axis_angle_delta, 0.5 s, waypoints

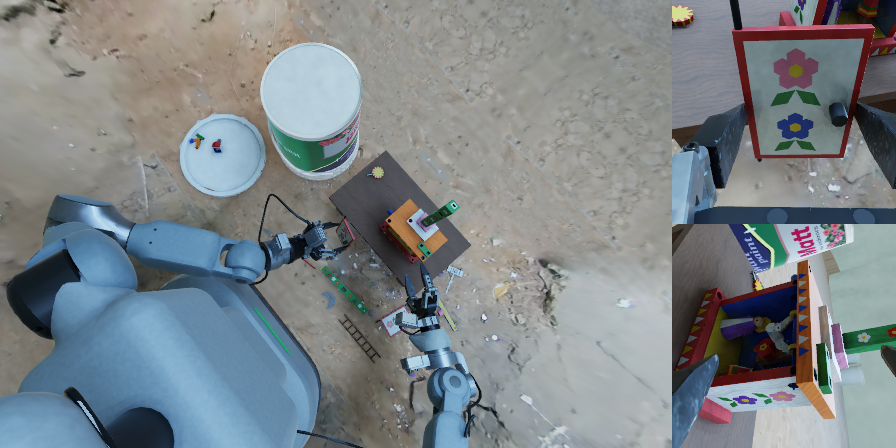R 439 -119 283, 47 85 -23, 31 8 95, 100. L 358 74 219, 79 -30 -53, -27 -95 14, 68. Camera 274 3 1205, 9 11 -99, 77 -64 0

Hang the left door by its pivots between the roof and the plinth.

right position: 0.1 1.9 -0.6; rotation: -0.69 -0.41 0.60 9.4; gripper: 10.1
left position: 5.9 -7.5 -1.2; rotation: 0.30 -0.85 0.43 11.9; gripper: 2.7
